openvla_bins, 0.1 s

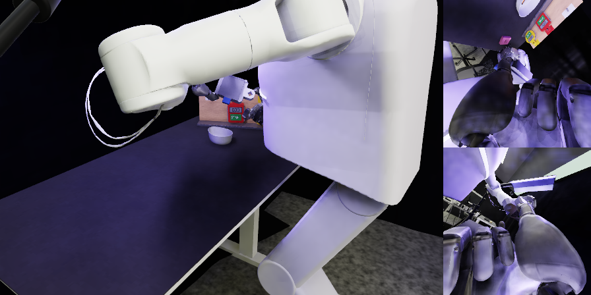R 100 -142 1033, -24 -25 -94, 33 -93 16, 53, tips -50 -66 201, -47 -127 200, -21 -78 100, -1 -80 94, 19 -82 88. L -12 -185 993, 33 27 90, 34 -93 16, 66, tips -40 66 203, -40 146 202, -12 79 104, 7 80 96, 27 83 87. Camera 498, 0 -92 -40

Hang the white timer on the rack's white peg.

128 127 125 128 128 128 149 128 128 128 128 128 128 128 128 128 128 128 128 128 128 128 128 128 128 128 128 128 153 128 128 128 128 128 128 128 128 128 128 128 128 128 128 128
